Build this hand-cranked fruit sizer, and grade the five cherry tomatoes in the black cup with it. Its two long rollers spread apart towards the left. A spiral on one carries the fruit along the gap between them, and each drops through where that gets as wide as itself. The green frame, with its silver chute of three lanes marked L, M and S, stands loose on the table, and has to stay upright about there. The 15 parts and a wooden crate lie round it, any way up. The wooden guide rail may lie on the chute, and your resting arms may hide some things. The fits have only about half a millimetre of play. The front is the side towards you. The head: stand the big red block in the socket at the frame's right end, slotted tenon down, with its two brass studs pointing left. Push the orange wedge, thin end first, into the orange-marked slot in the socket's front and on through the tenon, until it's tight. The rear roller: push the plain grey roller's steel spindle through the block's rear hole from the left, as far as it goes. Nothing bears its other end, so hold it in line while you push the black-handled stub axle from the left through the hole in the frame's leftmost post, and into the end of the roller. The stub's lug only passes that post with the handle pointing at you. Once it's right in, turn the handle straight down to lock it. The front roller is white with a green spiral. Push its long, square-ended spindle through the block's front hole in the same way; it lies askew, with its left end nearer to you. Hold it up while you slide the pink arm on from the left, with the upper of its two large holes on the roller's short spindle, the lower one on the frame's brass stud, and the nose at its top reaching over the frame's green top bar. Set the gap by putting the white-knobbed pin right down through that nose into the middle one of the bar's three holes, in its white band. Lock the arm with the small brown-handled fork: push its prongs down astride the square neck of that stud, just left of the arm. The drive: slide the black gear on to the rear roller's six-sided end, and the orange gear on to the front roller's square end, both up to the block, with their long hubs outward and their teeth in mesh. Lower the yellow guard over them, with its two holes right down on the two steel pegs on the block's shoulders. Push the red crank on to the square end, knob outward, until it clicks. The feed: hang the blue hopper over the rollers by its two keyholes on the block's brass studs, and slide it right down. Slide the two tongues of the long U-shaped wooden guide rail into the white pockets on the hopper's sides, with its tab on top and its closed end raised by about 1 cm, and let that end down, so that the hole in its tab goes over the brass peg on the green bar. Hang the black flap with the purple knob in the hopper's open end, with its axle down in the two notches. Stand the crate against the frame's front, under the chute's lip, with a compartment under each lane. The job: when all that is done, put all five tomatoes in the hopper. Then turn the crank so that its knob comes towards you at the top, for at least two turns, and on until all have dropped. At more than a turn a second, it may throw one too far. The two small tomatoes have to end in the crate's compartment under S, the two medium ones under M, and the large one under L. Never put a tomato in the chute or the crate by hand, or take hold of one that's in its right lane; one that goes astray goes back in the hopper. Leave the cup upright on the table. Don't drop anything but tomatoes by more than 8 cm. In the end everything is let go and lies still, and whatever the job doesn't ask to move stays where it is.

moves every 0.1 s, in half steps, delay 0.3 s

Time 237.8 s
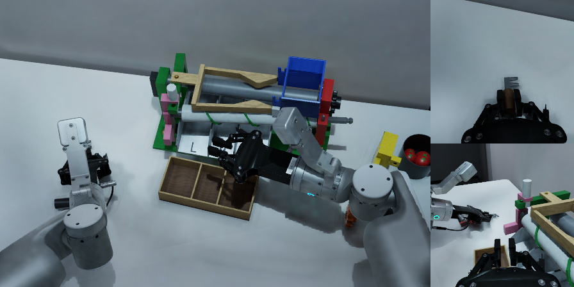C560 R497729377409514538539500592012e568702274 L437759389478553582597500526015e396705279

R534520471492496501500 L519474493504504499490
R541524460488494504500 L534470483506508499490
R554532454486496504500 L543466479508510499490
R534520469490498503500 L524482486506506501490
